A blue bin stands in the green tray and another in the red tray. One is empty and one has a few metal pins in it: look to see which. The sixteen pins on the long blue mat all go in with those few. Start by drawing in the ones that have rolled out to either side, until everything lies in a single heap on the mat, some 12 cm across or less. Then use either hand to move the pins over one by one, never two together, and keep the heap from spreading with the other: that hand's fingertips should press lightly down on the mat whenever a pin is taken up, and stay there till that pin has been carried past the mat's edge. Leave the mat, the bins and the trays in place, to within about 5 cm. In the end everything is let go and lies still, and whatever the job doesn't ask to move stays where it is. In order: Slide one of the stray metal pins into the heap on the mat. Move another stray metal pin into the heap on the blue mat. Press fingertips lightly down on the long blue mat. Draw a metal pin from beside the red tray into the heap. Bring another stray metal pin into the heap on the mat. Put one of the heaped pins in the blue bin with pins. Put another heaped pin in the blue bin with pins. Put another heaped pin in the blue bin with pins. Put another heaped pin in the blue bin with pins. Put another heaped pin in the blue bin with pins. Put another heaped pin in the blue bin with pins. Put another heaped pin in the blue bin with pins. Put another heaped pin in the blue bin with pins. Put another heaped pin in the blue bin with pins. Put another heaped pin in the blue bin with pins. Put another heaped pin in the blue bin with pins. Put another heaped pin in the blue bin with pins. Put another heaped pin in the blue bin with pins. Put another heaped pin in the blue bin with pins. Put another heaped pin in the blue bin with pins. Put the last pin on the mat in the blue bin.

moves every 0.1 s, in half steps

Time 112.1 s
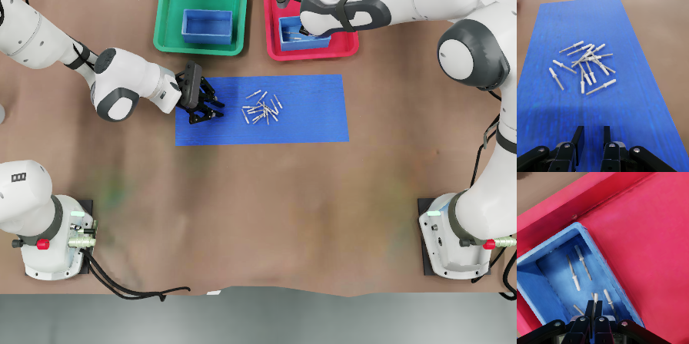C577 R538807423500600500543500590005e602677345 L474812365569572492488500401024e358688361

R501500498500498500514 L501504503
R501500498500498500505 L501504503
L501504503
R501500498500498500495 L501504503
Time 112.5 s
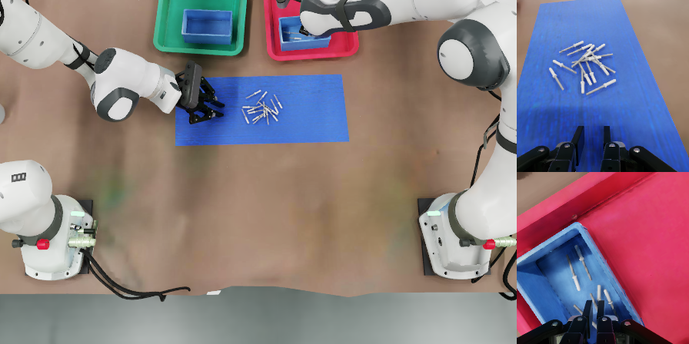C577 R538807423500600500543500590009e602677345 L474812365569572492488500401024e358688361

L501504503
L501504503
L501504503
L501504503
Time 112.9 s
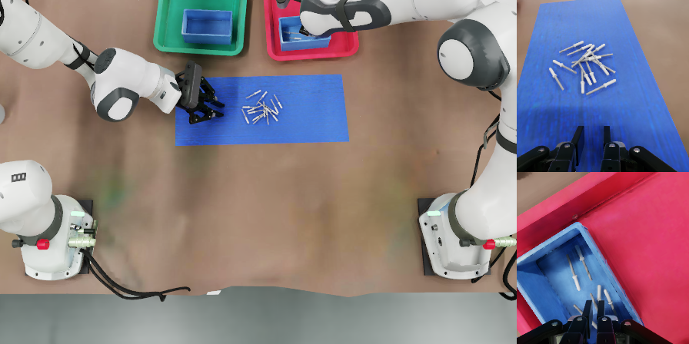C577 R538807423500600500542500591010e602677344 L474812365569572492488500401024e358688361

L501504503
L501504503
L501504503
R502486496 L501504503
R502470496 L501504503
R504436493500508500500 L501504503
R505402491500516500500 L501504503
R493386459499526497500 L501504503
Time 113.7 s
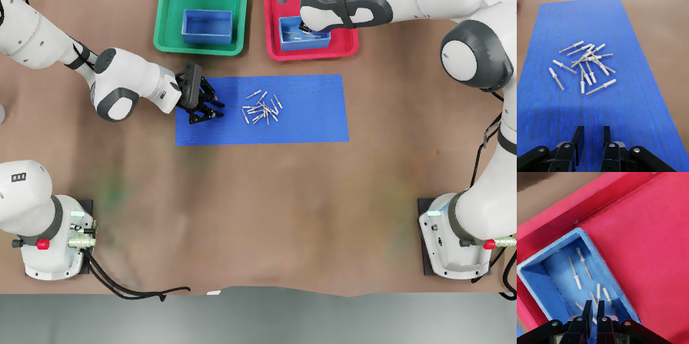C577 R537801424499600500545500590010e602674342 L474812365569572492488500401024e358688361

R482384426499536497500 L501504503
R471418399499536497500 L501504503
R468454384500534496500 L501504503
R471484383498532495500 L501504503
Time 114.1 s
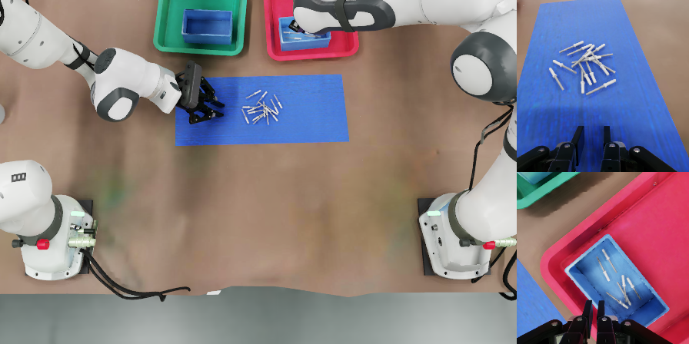C577 R531790413499600500557501582010e602667335 L474812365569572492488500401024e358688361

R486496414500526496500 L501504503
R485502423501526498500 L501504503
R482504426503528499500 L501504503
R475506417503530499500 L501504503
